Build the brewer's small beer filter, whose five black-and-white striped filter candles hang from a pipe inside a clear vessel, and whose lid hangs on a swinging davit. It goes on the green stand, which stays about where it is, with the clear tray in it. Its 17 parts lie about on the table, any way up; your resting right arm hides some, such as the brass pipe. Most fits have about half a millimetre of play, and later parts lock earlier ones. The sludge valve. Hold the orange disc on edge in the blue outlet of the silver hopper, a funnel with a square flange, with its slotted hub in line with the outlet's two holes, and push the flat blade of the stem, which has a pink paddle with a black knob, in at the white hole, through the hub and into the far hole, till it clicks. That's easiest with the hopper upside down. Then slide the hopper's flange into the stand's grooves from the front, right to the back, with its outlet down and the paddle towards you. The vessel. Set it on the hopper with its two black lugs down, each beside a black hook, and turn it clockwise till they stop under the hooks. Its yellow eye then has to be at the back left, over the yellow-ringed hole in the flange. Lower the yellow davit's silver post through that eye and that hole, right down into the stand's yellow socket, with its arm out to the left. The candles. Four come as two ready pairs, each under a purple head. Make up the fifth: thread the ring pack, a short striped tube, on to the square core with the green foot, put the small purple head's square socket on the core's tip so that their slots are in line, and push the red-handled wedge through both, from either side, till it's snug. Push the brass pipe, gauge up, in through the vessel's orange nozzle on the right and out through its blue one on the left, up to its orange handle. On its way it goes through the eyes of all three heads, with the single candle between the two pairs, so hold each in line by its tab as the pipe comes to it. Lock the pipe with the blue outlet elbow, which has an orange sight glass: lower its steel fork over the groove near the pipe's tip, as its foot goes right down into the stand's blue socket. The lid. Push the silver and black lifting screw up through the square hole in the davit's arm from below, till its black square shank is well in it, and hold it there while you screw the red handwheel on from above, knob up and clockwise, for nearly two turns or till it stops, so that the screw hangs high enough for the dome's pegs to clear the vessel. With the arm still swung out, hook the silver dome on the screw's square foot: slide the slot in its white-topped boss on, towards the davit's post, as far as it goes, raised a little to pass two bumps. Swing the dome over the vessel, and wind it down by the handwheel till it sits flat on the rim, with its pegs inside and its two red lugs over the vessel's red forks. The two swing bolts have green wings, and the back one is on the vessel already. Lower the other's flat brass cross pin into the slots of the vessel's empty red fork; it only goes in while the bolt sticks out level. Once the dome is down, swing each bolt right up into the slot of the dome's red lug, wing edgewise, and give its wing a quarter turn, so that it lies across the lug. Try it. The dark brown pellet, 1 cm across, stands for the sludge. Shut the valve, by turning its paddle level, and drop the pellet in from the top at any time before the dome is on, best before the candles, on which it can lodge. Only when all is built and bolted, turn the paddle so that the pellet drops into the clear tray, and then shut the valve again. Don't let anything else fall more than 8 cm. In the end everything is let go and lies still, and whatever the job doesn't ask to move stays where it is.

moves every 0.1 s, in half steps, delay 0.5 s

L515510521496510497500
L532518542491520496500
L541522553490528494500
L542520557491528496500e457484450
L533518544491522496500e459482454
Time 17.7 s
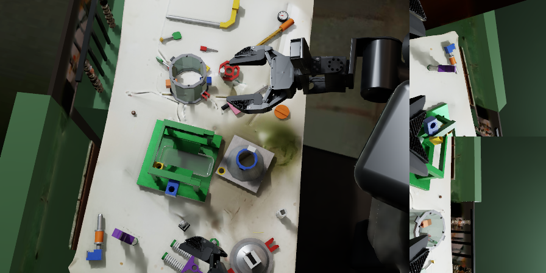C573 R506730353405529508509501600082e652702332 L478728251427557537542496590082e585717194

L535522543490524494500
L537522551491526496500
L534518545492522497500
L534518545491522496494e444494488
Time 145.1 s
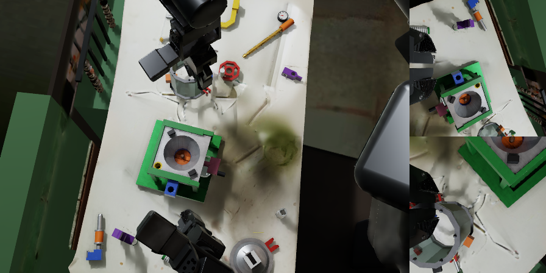C573 R494745360499600498443501582008e550638387 L486720269473586543560480577006e522650163

R500420482481488516493 L533502472520498490500
R505426470480486519493 L538502469523498488500
R512430462477486521493 L546502467528498488500
R511450470483490515493 L534504474518498491500
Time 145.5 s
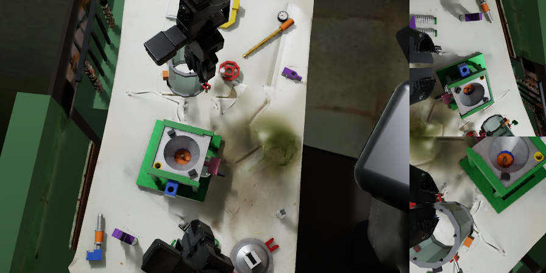C573 R495734359493599489438504579008e559633393 L491720266478581554559467574006e533651155

R514462461483488515493 L534504474520498490505
R524464445476482519493 L545500470529500487505
R533474436473482523493 L544506464529498485506
R535484433475484522493 L538506469527496486500e555480497
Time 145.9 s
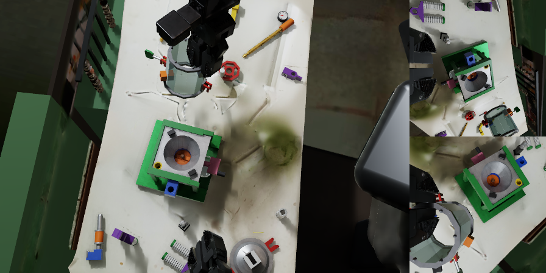C573 R497720354485596475431508572008e571632399 L498719261483572568556450567006e548651149

R528492450483488511493 L524506481517496489500e529482499
R529498451483492511493 L519510488515498490500
R529496443479494515493 L518504495522500491500
R536500443480494513493 L517508494520498490500
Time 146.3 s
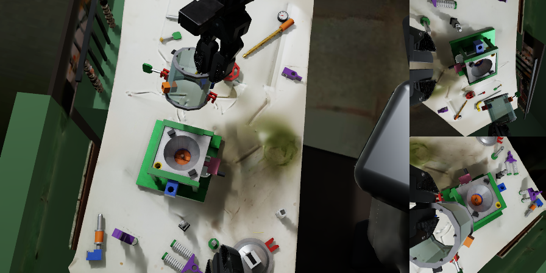C573 R500714347478590461425510565008e582634403 L506719256488561578552437557009e562651146

R535500442481498512493 L512508501517498489500
R537498436480502513493 L509508509520500490500
R543498431477502512493 L509508513521500489500
R527500460488500506493 L508508507512500494500
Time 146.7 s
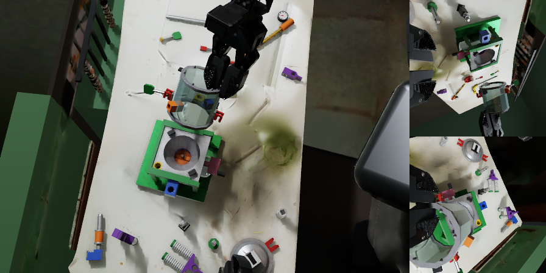C573 R506711335471578445418509557008e595642406 L512719252492546589545423544013e570649146

R526502458488504506493 L503508514512500494500
R528498445483510511493 L498508523520500490500
R544502433479508506493 L500510527521500489500
R541512434475510508493 L497514533523500488505
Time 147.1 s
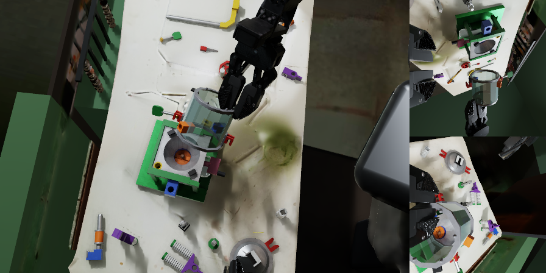C573 R513711323464566434417509555008e605648406 L514720253494533594539414532013e568650146

R538524438472514512493 L494514541527500486505
R535524453478510505493 L498514532519502488500
R529538465479510502493 L498514530517502489500
R517552471478514509493 L491512536524500490500
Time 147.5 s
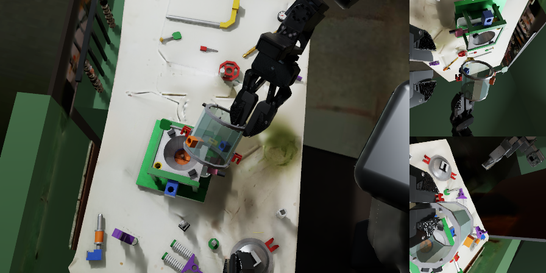C573 R518712314457556430419510558008e613652405 L514721256495521598535409521013e561652147

R522558477479512502493 L497514533520500490500
R521560485480510501493 L498516535520500487500
R512556487483510506493 L492512538525500487500
R513554491487508502493e405538490 L498514532518502491500
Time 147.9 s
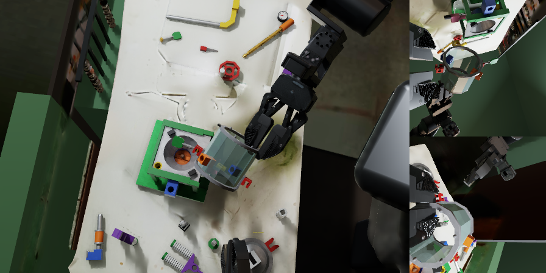C573 R524716304447541426423513563008e615655404 L512722263496505600527404506017e547657150

R507528496495504498493e452518493 L498514528516500492500e470544533
R504506500 L493510530518500491500e473546536
R498496501 L495510530518500491500
R497492499 L497508524514500493500
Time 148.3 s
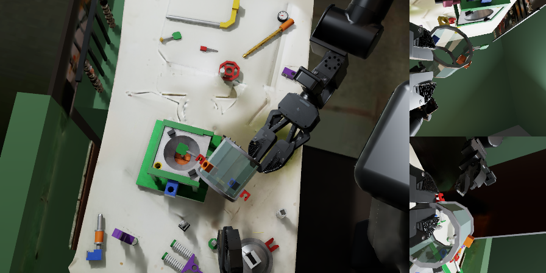C573 R526725299438526426428518567008e600658406 L510724270494488599521403489017e534664157

R497492499 L498508519511500495505
R497492499 L497504515509500495505
R497494499 L497504515507500496500
R497494499 L497504515507500496500
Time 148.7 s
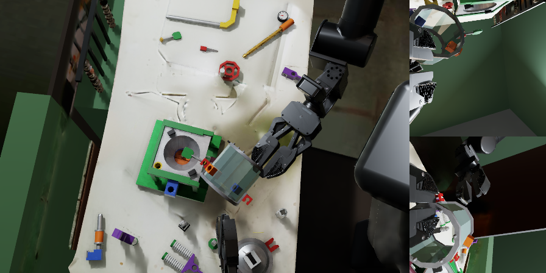C573 R528731298436524427430521568008e590662405 L509726275493475597515404476017e526672164

R497492499 L497504515509500495500
R497494499 L497502513507500496500
R496494497 L500502509
R496494497 L500500504
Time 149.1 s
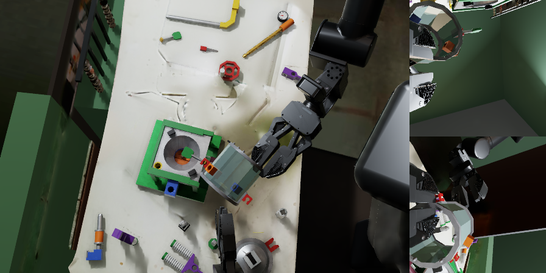C573 R528731299436524427430521568008e590662405 L508727279492468594511406469021e523678170

R496494500
R496494500
R496494500
R496494500
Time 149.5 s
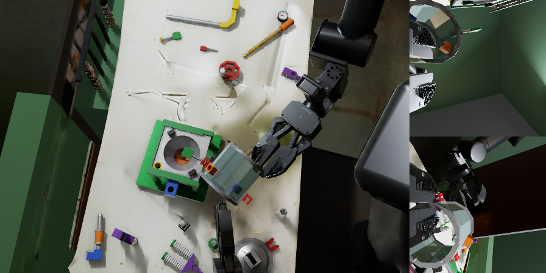C573 R528731299436524427430521568008e590662405 L507727281491464593509407464021e522681173

R496494500
R496494500
R496494500
R498494501
R498496501
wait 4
L500498513
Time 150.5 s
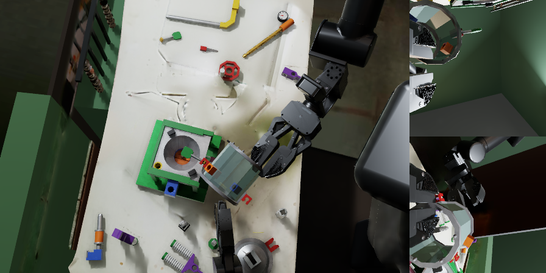C573 R527731298436524427430521568008e590662405 L507728281491463593509407464021e521681173

L499498525502502499500
L500496527
L499500521501500497500
L499502512
L500498509500500500496
L498496510
L499496512
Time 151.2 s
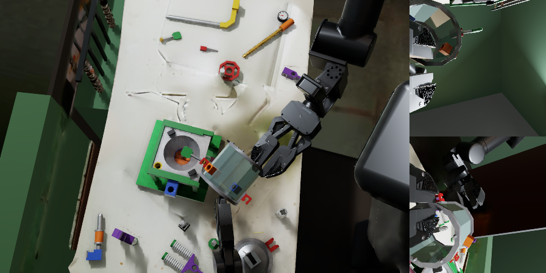C573 R527730299436523427430521568008e590662405 L507727285492463592508407463021e520682175

L498494514
L497496513
L499496507
hold
